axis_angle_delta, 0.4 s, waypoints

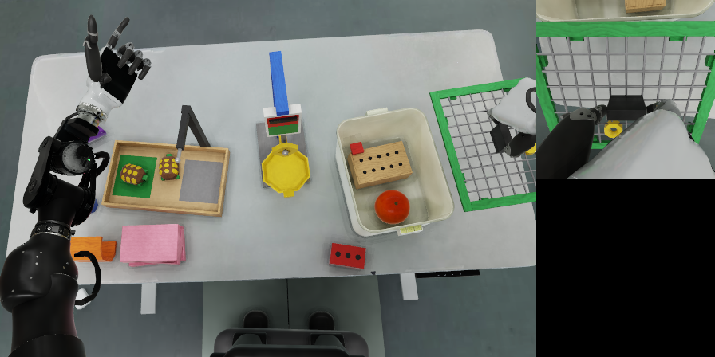R 461 -406 140, 0 -13 -99, 99 15 -2, 45, tips 34 93 227, 44 156 226, 11 109 168, -6 123 161, -22 138 155. L 639 285 235, 62 -51 60, 63 -14 -77, 94, tips -70 60 227, -75 178 213, -16 105 170, 1 120 164, 17 134 159. Camera 160 -10 869, 29 5 -96, 1 -100 -5

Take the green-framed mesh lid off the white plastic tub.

right position: 1.8 -3.9 -6.1; rotation: 0.38 0.18 -0.91 1.8; gripper: 2.7; thumb: 0.1 0.0 0.0; index: 0.0 0.0 0.0
